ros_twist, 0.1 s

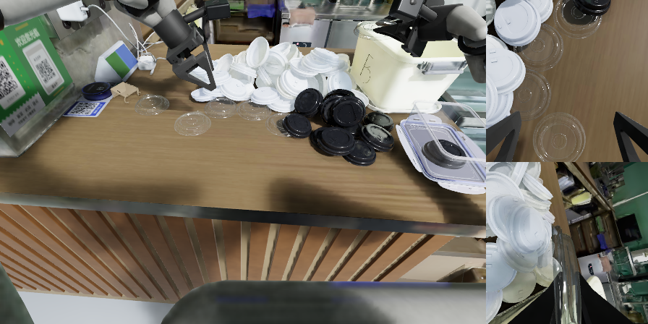R 640 -233 206, 80 52 -29, 48 -25 84, 10. L 555 136 133, 7 -53 -85, -99 -15 1, 82. Base. Camera 64 62 373, 70 0 -72, 1 -100 1

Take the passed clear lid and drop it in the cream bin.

right_twist: {linear: {x: 0.061, y: -0.124, z: 0.035}, angular: {x: 0.12, y: 0.25, z: -0.49}}
right_gripper: {position: 0.009}
left_twist: {linear: {x: -0.013, y: 0.128, z: -0.051}, angular: {x: 0.22, y: -0.04, z: 0.24}}
left_gripper: {position: 0.083}
cmd_vel: {linear: {x: 0.000, y: 0.000}, angular: {z: 0.00}}
